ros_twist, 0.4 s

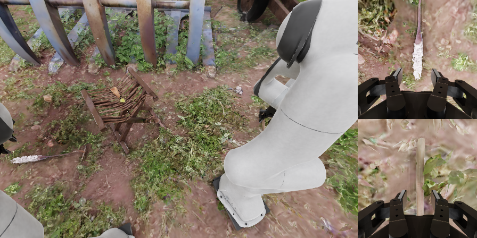R 225 -658 73, 0 0 -100, -63 -78 0, 42. L 552 603 180, 5 20 -98, -96 28 0, 50. Camera -1 -1 802, 51 -22 -83, -40 -92 0

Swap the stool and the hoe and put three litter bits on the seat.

right_twist: {linear: {x: 0.000, y: -0.001, z: -0.017}, angular: {x: 0.00, y: 0.00, z: 0.00}}
right_gripper: {position: 0.042}
left_twist: {linear: {x: 0.000, y: 0.000, z: 0.000}, angular: {x: 0.00, y: 0.00, z: 0.00}}
left_gripper: {position: 0.050}
